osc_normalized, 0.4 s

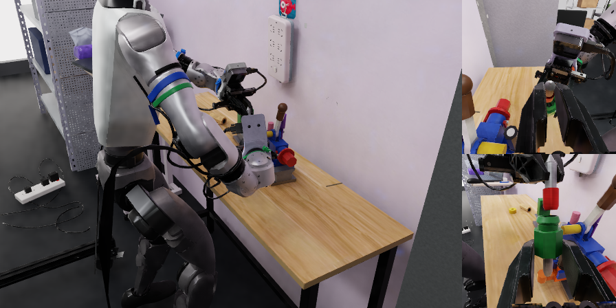R 239 -59 138, 25 96 -9, 97 -24 10, 26. L 240 -33 200, 12 -98 -14, -99 -13 3, 9. Camera -87 -875 585, 28 83 -48, 95 -32 0

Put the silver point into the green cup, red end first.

[0.000, 0.000, 0.000, 0.000, 0.000, 0.000, 1.00, -0.006, -0.006, -0.004, 0.000, 0.000, 0.000, 1.00]
